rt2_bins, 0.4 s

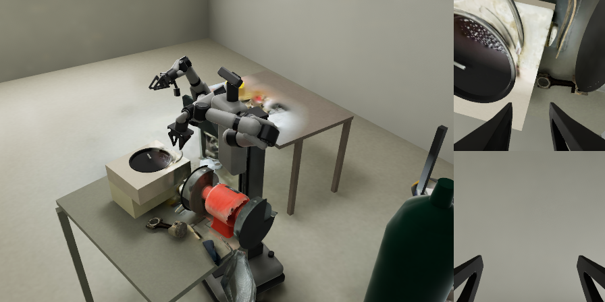R 334 -267 449, 93 7 -36, 7 93 35, 90. L 376 112 333, 20 -10 -98, -44 88 -18, 35. Base. Camera 916 1507 1316, -41 -72 -56, -87 49 0

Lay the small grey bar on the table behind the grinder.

0 128 128 128 128 128 128 2 146 103 119 112 152 176 154 128 128 128
